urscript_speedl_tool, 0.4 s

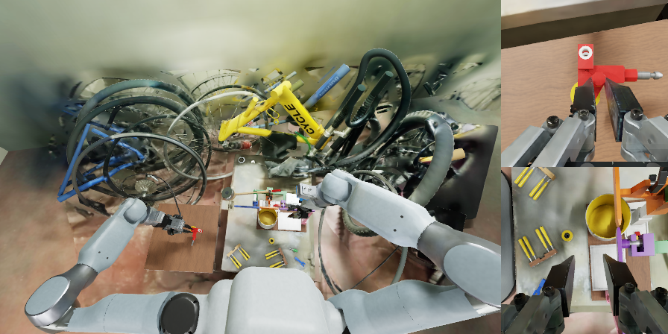R 145 911 257, -36 93 -1, 7 4 100, 26. L -291 1106 230, 61 79 -10, -20 4 -98, 11. Camera 1187, -1 89 46, 100 1 0

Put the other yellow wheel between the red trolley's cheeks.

speedl(in_tool([-0.045, -0.046, 0.094, 0.04, 0.03, -0.04]), a=5) # right
rq_move(169) # right
speedl(in_tool([0.092, -0.007, 0.069, -0.03, 0.05, 0.01]), a=5) # left
rq_move(255) # left
